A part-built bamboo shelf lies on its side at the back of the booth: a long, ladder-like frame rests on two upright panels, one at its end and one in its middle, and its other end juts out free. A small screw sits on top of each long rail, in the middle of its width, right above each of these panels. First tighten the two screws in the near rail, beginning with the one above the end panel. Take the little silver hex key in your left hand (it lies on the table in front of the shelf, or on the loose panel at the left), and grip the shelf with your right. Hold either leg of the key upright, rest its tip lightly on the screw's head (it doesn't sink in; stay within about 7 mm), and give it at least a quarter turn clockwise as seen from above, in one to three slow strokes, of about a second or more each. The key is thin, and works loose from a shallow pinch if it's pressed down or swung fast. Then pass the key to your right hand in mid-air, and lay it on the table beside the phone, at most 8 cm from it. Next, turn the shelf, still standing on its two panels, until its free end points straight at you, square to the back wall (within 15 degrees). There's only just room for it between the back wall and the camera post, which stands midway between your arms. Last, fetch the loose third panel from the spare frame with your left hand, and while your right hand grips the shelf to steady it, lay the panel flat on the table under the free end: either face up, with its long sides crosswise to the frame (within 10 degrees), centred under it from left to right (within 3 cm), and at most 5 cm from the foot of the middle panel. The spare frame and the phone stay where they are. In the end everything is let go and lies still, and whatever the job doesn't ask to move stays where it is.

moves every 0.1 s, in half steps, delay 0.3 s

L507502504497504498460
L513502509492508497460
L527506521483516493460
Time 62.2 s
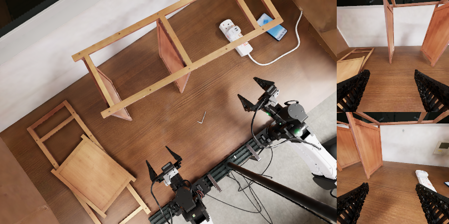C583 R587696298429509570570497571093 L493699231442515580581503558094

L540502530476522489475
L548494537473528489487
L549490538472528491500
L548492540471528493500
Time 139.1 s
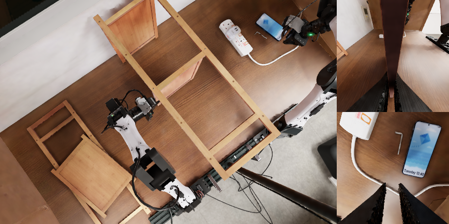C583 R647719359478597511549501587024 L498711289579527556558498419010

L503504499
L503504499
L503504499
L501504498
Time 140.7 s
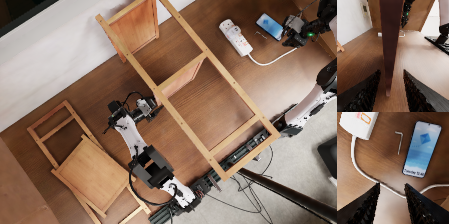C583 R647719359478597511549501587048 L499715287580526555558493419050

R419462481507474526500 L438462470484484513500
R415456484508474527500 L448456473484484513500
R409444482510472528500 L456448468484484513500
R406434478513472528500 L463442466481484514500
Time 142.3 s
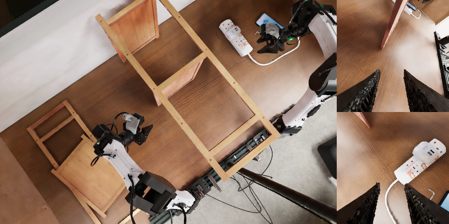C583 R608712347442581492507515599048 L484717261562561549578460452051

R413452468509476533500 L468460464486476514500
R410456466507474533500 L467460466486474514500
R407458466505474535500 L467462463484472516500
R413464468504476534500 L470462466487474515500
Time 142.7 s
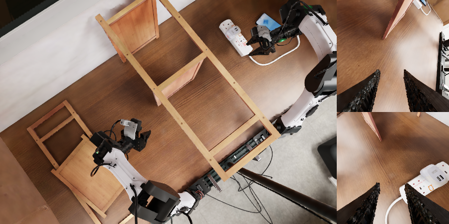C583 R595709342434573485492514599048 L481717253555570547584457466051

R410472469501476534500 L467462463487472515500
R409480468498476535500 L467464463486470517500
R415482472498478532500 L469464467487472515500
R412478473499478533500 L468462464486470517500
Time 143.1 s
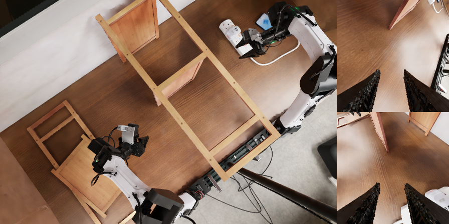C583 R583706338428565477478510597048 L478718246547577543588456482051

R410476476501478534500 L467464463486470517500
R414472481501480534500 L468464464489472517500
R411472479501480534500 L467466463489470517500
R409472478500480536500 L468466462488468518500
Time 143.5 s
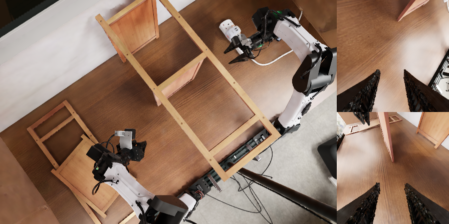C583 R571708332425556465465511593048 L476718240540583539591458498051

R415470479499482533500 L469466467488470518500
R415472476498482535500 L468466464488468518500
R413474475498484535500 L466468461488466518500
R421476478498486532500 L468468464491470518500
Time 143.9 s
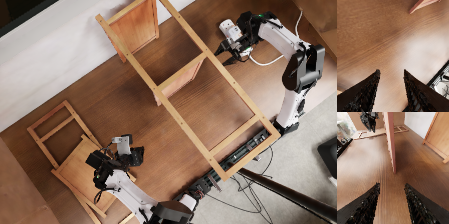C583 R558709328423546455454509588048 L473718233532588535591461514051

R422478472494486530500 L465468459487466520500
R422480469493486529500 L464470454486462522500
R430484468494488523500 L462472446483456522500
R439486466495492518500 L461474443482454524500
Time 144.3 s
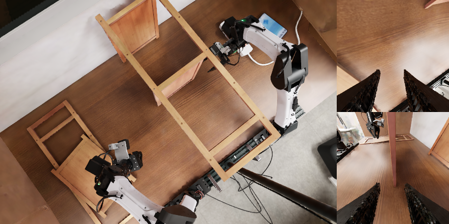C583 R546710323424536446445506583048 L471719226524592529589467531051

R454482479499496516500 L461476443482454524500
R468482483498498511500 L461478443481452525500
R482482488494500508500 L461482443481452525500
R488482489494500506500 L462484446482454527500
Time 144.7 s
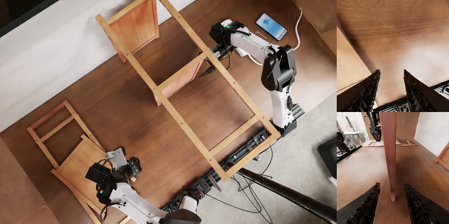C583 R537712318425529440438503579048 L467720217514597522583477550051

R489478491494500506500 L468480462490466522500
R491478492496500507500 L472484469494474520500
R490480493496500507500 L472486477497480519500
R490480493496500507500 L473488479497482519500
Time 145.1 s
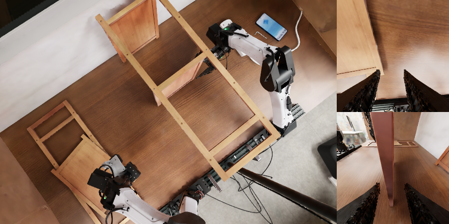C583 R535713317425529440438501578048 L464723209504599512572489568051

R490482493497500505500 L473484482499486519500
R493484496 L476480486501488517500
R498488499 L476480489502490516500
R500490500 L474480492503492517500
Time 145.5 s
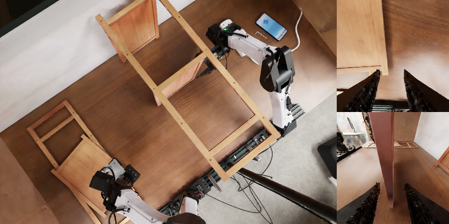C583 R534712316425527440438502578048 L463726205500600507566495575051

R501492503 L473482494504494515500
R502492501 L476484493504494515500
R501492503 L478480497506496513500
R501494503 L481478499504496512500
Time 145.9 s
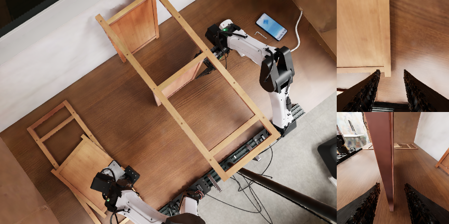C583 R533711316425525439438503578048 L462728203498600506564497577051

R501494503 L480474501504498512500
R501494503 L480474501504498512500
R501494503 L480474501504498512500
R499494502 L480472501504498512500
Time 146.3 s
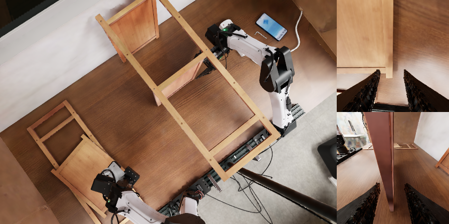C583 R533711316425525439438503578048 L462729202496600506563497577051

R499494502 L482474502503498509500
R502494501 L483476503503498509500
L486482503503500507500
L488486504501500506500
L488490504
L493492503
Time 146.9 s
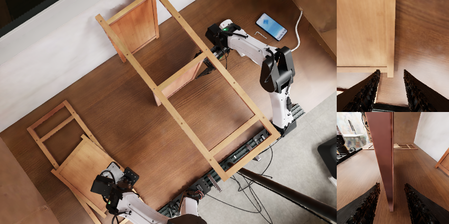C583 R533710316425525439438502578048 L461728202494600507563498578051

L496496502
hold
hold
hold
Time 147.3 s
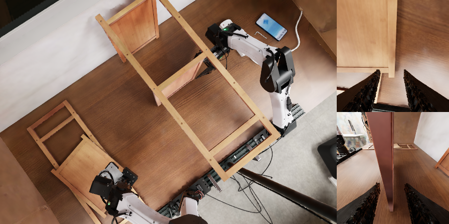C583 R533710316425525439438502578048 L459726203492599508563499578051

hold
R501502498500500500460 L499516502
R502502497500500500460 L498528503
R503502495500500500474 L501532503
R503502495498500499491 L511542498498500492500
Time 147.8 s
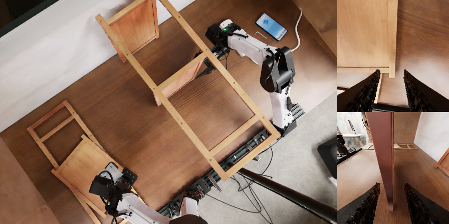C583 R533710316425525439438502578037 L459726203491599508563499578051

R503502495498500499491 L518550495498500489500
R503502495498500499491 L523556494497500486500
R503502495 L526554493497500486500
R502502497 L523550494496500488500
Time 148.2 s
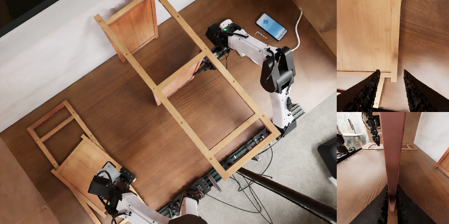C583 R533710316425526440438500578010 L455726204486599509563501578051

L523548494496500488500
L523550494498500489500
L525546495496500488500
L527540492496500488500
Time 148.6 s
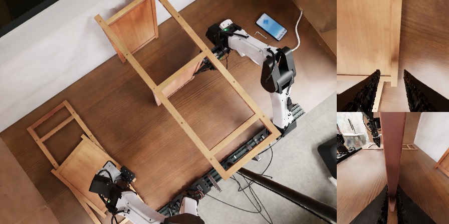C583 R534710316424526440438500578010 L455730204486599509563501578051

L526534493496500488500
L526534493496500488500
L526532493498500489500
L525532495498500489500
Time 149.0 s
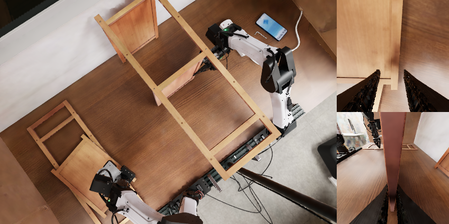C583 R534710316424526440438500578010 L455731204486599509563501578051

L521526495498500489500
L511516498
L506508499
L506506499
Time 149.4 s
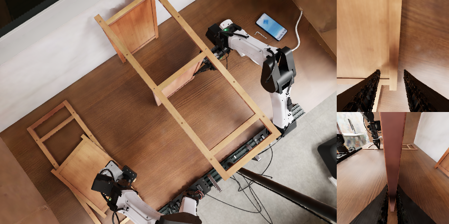C583 R534710316424526440438500578010 L457734203489599508563500578051

L506506499
L506506499
L506506499
L506506499
L506506499
L506506499
L506506499
L506506499
L506506499
L506506499499500497460
L506506499499500497460
L506506502501500498470
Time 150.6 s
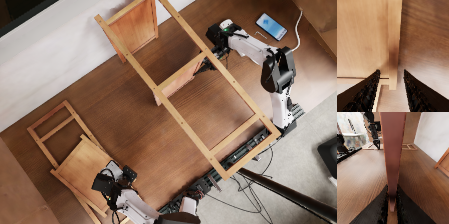C583 R534710316424526440438500578010 L457735203490599508563500578051

L504506498500500500483
L504506498498500499483
L504506498498498499483
L502506497
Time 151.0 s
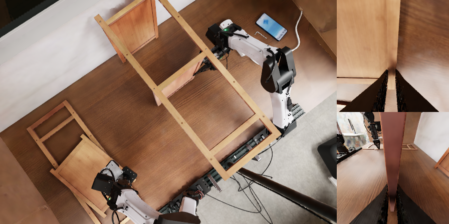C583 R534710316424526440438500578010 L457735203491599508563500578017

L504506498
L504506498
L504506498
L502506497
L502506497
L504506498
L504506498
L504506498
L504506498
L504506498
L502506497
L502506497
L502500497
L501494498
L501478498500500500490
L498464499
L493452496501506503490
L485438497503512509490
L476430496507518512490
L471422493509522516490
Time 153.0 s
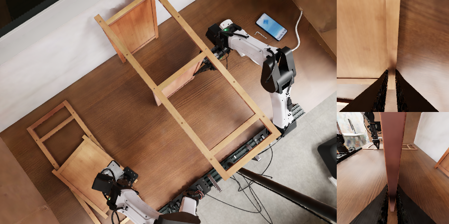C583 R534710316424526440438500578010 L460734202495600506563498577017

L465418491511530519490
L465416491513536521490
L462414489512540522490
L458412487512544525490
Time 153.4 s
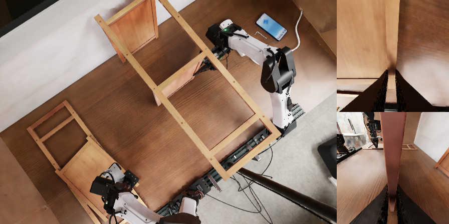C583 R534710316424526440438500578010 L462731199501600504567496574017

L456412483512546525490
L457410478512548525490
L460412478510552524490
L462416477510554524490
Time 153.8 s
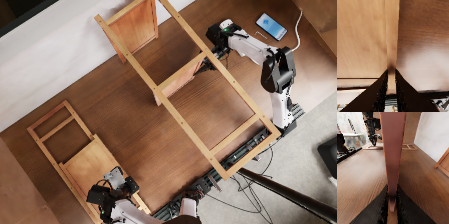C583 R534710316424526440438500578010 L464726194507600506578491562017

L465420477509556523490
L466422475509556523490
L471426476505556521490
L475430473504556519490
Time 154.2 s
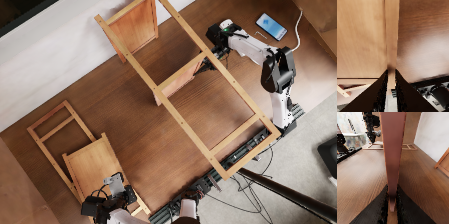C583 R534710316424526440438500578010 L463721188510599506589488544017

L479434474502556518490
L480436472502556516490
L485440476498556513490
L486442478497556515490
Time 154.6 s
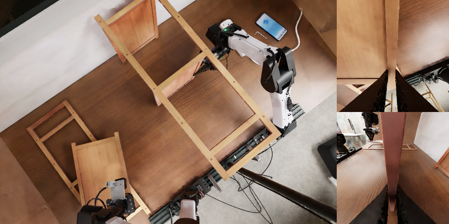C583 R534710316424526440438500578010 L464715183514599505597485521017

L491448484497554512490
L496448488497554512490
L498448496497554515490
L501448503497554515490
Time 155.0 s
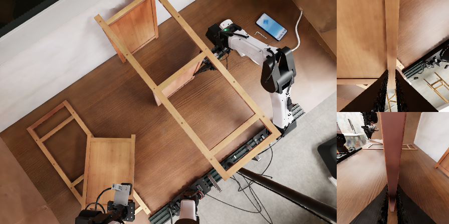C583 R534710316424526440438500578010 L466711179519598500598481496017

L507448514499554516490
L514450522499554516490
L524460533500552514490
L534468539502550511490
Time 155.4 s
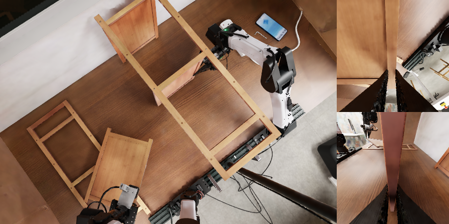C583 R534710316424526440438500578010 L469709177522597492594477474017

L539474550504548508490
L541478557506546509490
L545484566511542509490
L546488572514538507490
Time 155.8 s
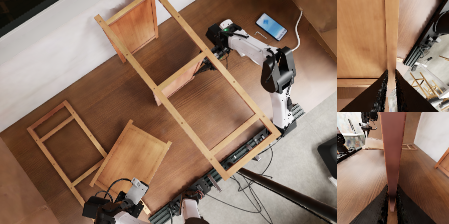C583 R534710316424526440438500578010 L474707182518597485584476451017

L532486560516528508490
L532492567519520508490
L535496577522516507490
L542498581524514507490
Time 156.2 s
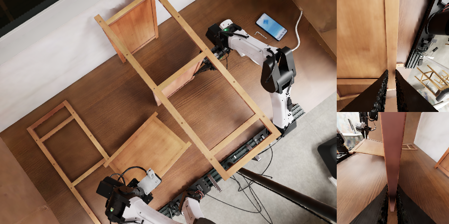C583 R534710316424526440438500578010 L482708191517596480570474434017

L546500582526508505490
L551500582527504503490
L554502584526504501490
L561504582527500499490
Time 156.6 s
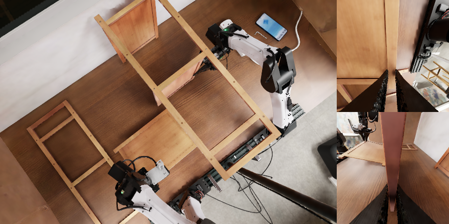C583 R534710316424526440438500578010 L488712200515597480561475425017

L566506578527498499490
L567506572526494498490
L570506568527490499490
L574506566527488499490
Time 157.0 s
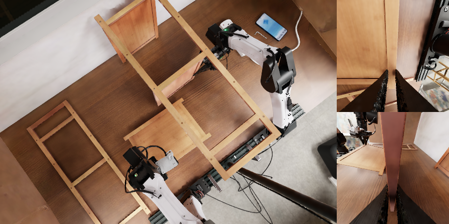C583 R534710315424526440438500578010 L496716211515598484556478420017

L574504562526486498490
L574506562526484498490
L574510562526482498490
L568506557524482497490
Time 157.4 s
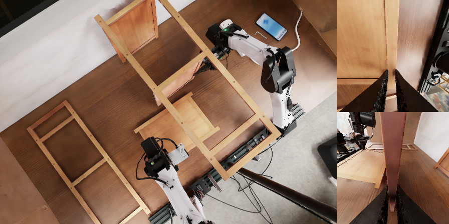C583 R534710315424526440438500578010 L507722218514598488556482419017

L566504556524482497490
L560504557526482498490
L555502554524484497490
L545498547521486495490
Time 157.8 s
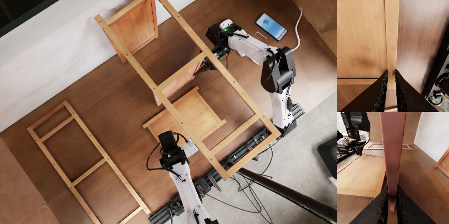C583 R534710315424526440438500578010 L518728225513599493559487421017

L538496544519490496490
L534496539518494495490
L530496534515496496490
L522490532515498496490
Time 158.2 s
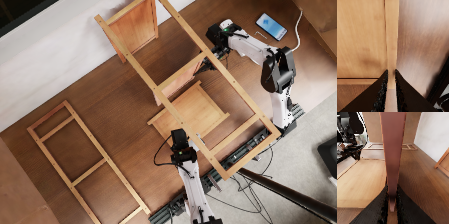C583 R534710315424526440438500578010 L525732230511599500564493423017

L518490531515500496490
L515494527513504494490
L515498527513506494490
L516496523512506493490
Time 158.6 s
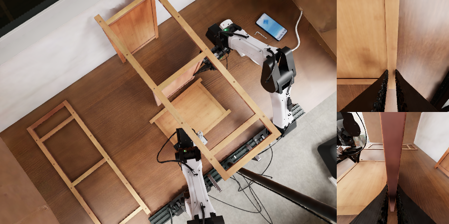C583 R534710315424526440438500578010 L528735233510599503565495424017

L518496517510506492490
L520496516510506492490
L520496516510506492490
L519492515508506491490
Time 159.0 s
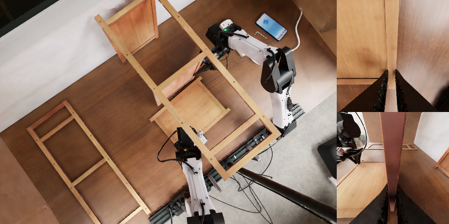C583 R534710315424526440438500578010 L527736234509599505565498424017

L519492515508506491490
L519492515508506491490
L519492515508506491490
L519492515508506491490
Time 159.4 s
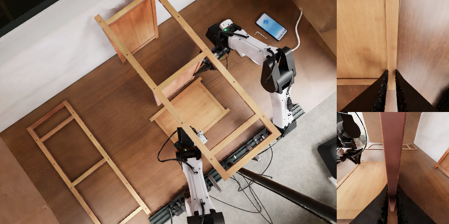C583 R534710315424526440438500578010 L528736235509599505565498424017

L519492515508506491490
L519492515508506491490
L519492515508506491490
L519492515508504491490
L519492515508504491490
L519492515508506491490
L519492515508506491490
L520486516508504491490
L524478518508502491490
L527480521507504493490
L528482523507502493490
L522488524509502494490
L518494524509502494490
L514496522507502493490
L513494521507502493490
